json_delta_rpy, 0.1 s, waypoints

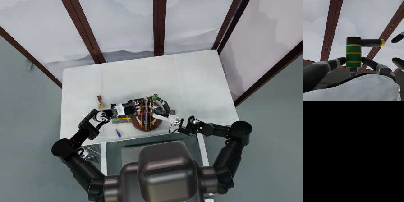R 418 -17 282, 96 17 22, -8 93 -36, 24, tips -30 131 184, -35 171 192, -34 130 137, -57 133 135, -75 133 133. L 435 58 252, 25 -83 50, 57 -29 -77, 27, tips 47 128 182, 54 171 190, 48 129 136, 70 130 131, 89 132 128. Camera 40 19 1244, 36 -2 -93, -8 -100 -2

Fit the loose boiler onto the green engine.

{"right": {"position": {"x": -0.4, "y": 1.2, "z": 2.2}, "rotation": {"roll": 0.6, "pitch": 0.1, "yaw": -0.2}, "grip": 0.00, "thumb": {"thumb_x": -0.6, "thumb_y": -1.7, "thumb_z": 0.8}, "index": {"index_x": 0.0, "index_y": 0.1, "index_z": 0.0}}, "left": {"position": {"x": 0.4, "y": -3.7, "z": -0.5}, "rotation": {"roll": 2.1, "pitch": -2.5, "yaw": -0.8}, "grip": 0.33, "thumb": {"thumb_x": -0.5, "thumb_y": 1.3, "thumb_z": -0.6}, "index": {"index_x": -0.3, "index_y": -1.6, "index_z": -0.3}, "ring": {"ring_x": -0.1, "ring_y": 0.0, "ring_z": -0.2}}}
